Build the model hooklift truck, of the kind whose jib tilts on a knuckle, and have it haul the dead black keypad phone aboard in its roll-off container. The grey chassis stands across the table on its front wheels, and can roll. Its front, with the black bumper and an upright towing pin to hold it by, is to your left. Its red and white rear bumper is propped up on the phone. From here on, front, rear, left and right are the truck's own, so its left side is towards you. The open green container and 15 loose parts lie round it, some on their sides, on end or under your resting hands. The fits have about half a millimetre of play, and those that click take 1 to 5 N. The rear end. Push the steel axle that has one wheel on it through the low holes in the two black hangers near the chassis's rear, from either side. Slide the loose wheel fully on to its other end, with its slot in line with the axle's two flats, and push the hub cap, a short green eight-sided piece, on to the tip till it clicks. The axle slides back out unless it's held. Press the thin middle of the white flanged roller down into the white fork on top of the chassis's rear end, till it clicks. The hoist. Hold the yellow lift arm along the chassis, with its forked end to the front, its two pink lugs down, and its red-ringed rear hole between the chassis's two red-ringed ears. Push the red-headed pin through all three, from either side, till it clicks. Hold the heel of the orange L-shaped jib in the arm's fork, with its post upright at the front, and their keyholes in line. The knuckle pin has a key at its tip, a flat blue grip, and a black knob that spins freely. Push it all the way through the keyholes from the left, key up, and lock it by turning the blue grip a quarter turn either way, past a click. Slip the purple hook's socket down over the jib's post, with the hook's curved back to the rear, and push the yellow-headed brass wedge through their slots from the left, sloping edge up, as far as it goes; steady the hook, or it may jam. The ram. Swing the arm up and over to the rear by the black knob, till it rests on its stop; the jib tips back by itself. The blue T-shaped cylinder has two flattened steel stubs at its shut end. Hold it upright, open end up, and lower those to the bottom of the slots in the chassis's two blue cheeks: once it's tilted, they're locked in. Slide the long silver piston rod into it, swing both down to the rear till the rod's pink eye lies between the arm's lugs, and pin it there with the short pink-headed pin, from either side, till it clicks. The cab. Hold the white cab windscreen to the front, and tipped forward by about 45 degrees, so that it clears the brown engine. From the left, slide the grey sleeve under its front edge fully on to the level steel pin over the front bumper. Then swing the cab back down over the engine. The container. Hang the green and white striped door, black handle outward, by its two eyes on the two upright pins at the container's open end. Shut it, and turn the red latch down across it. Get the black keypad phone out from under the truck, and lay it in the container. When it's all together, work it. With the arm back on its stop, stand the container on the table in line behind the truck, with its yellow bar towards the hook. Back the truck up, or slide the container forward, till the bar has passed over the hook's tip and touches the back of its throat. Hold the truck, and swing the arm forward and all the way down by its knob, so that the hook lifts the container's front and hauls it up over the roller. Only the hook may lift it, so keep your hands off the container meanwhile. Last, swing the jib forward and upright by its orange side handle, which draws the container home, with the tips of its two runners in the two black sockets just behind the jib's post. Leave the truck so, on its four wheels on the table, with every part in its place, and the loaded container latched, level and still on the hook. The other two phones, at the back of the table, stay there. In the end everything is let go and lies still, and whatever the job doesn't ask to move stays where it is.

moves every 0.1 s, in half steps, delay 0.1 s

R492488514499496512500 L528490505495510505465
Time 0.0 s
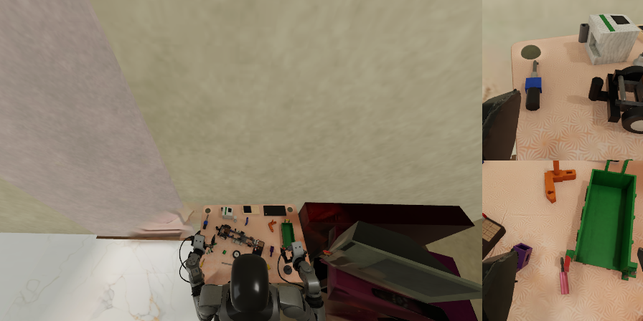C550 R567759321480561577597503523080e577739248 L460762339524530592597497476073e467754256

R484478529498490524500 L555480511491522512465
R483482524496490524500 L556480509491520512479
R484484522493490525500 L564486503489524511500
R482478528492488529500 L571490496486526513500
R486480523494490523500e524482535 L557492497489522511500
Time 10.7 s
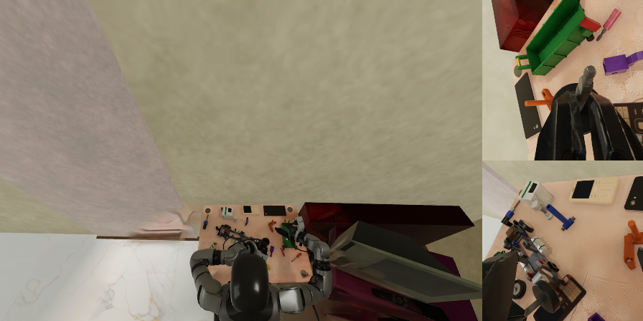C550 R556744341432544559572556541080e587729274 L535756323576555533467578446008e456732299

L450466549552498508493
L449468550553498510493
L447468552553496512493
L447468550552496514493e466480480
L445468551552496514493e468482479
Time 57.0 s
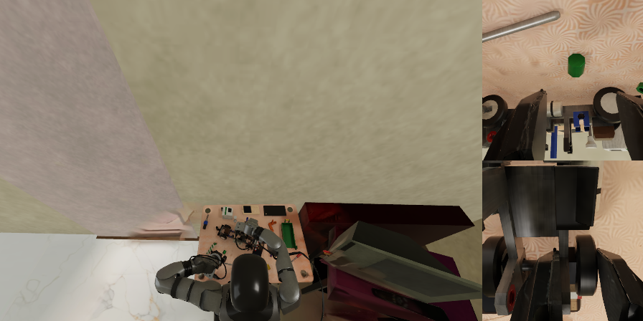C550 R520780339499600499536501593023e540714310 L479775314524587544412500548045e433712279

L507530512498498501485
L504536516499498504492
L498532514
L500524508
L500520506
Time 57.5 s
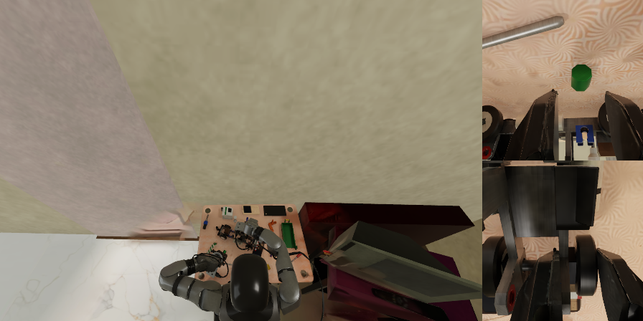C550 R520780339499600499536501593023e540714310 L481781317524587543412500548030e434717281

L500516506
L502516507
L502516507
L504516507
L503514505
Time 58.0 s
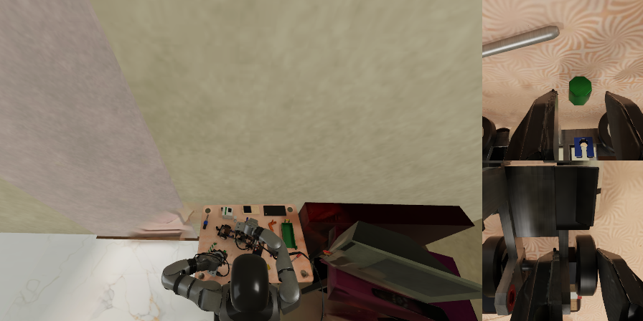C550 R520780339499600499536501593023e540714310 L482784319523587544412499547030e435720282

L501508502
hold
hold
hold
L502500499498500499470
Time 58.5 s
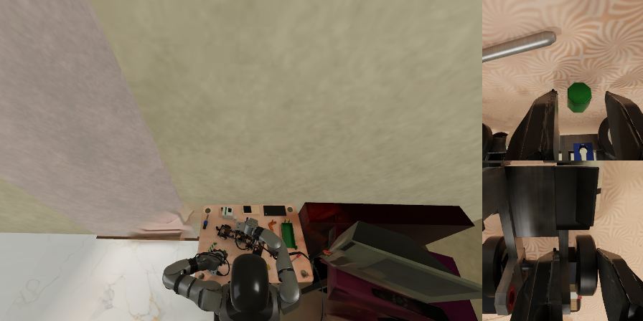C550 R520780339499600499536501593023e540714310 L482785319523587544412499547030e436721283

L500500500498500499470
L500500500500500500484
L502500499500500500486
L502500501500500500486
L502500499499500498486
hold
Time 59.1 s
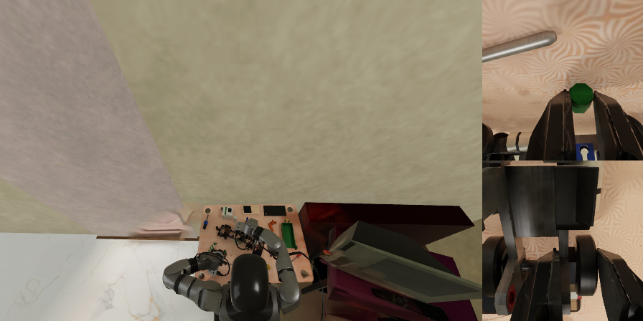C550 R520780339499600499536501593023e540714310 L482785319523587543412499548014e436720283

hold
L502474501
L506450500499498498490
L541454493495494488490
L572476488492492477490
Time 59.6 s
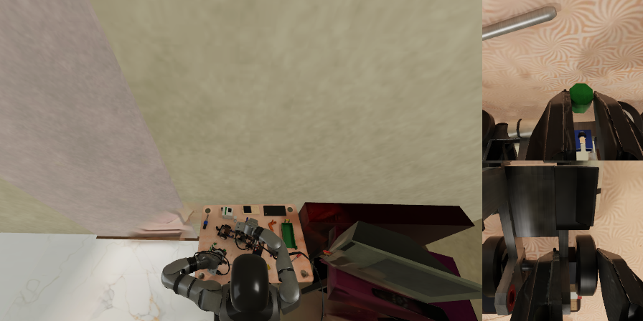C550 R520780339499600499536501593023e540714310 L483779319523587543411501546014e436720284

L571490490492492477490
L567490497493490479490
L572492495491490479490
L569492498492490477490
L554496500492490483490
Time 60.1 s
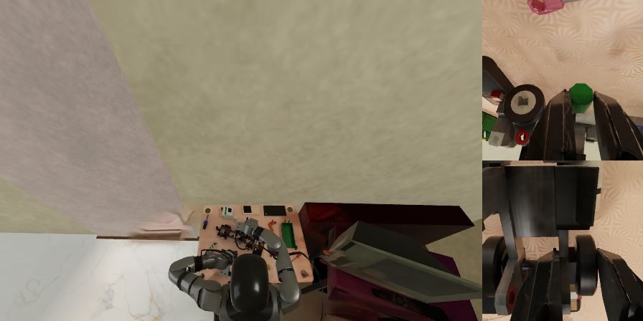C550 R520780339499600499536501593023e540714310 L502778316537585538411521540014e441727288

L545496502493492486490
L541498501495494488490
L531498502498494491490
L524502502499496496490
L520504501
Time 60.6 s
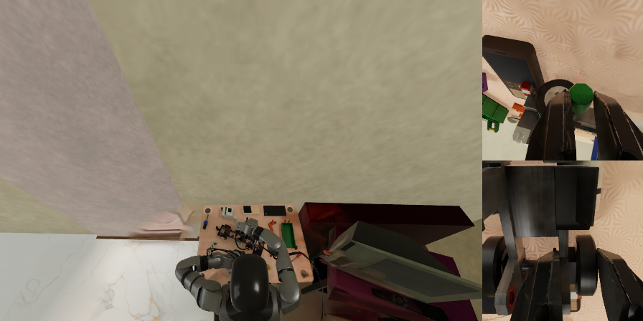C550 R520780339499600499536501593023e540714310 L509779316541584537411528535014e446732290

L518506501
L516504502
L515504504
L517504505
L515502504
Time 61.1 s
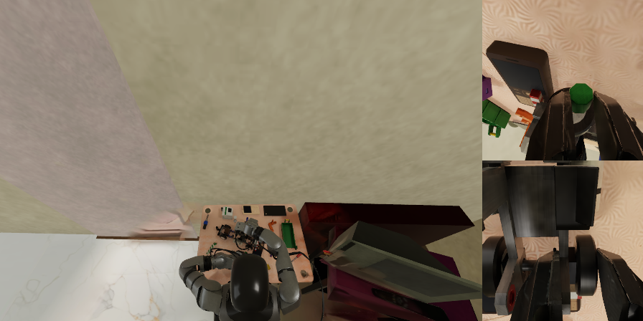C550 R520780339499600499536501593023e540714310 L512780316540584536411528535014e448734291

L509500505
L505498503
L503496503
L503496503
L505496503
L505496503
L503496503
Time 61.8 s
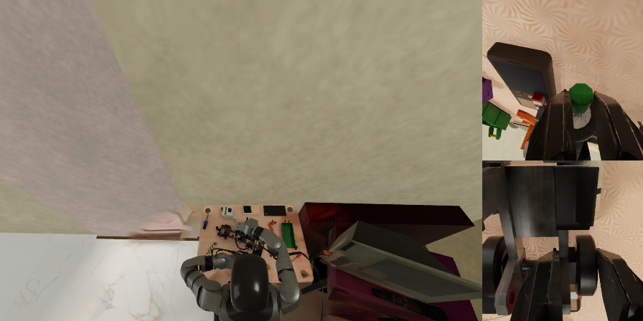C550 R520780339499600499536501593023e540714310 L513781316540584537411528535015e449735291

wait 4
L502500501
L502502499501500498490
hold
hold
L500502500
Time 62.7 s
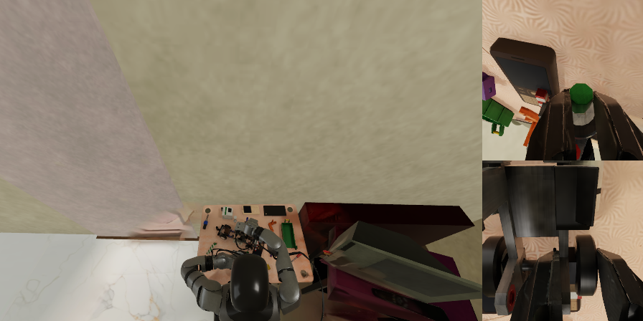C550 R520780339499600499536501593023e540714310 L514780316541583538411528536015e450735292

L499502502
L501502504
L503500505
L503500505
L503500505
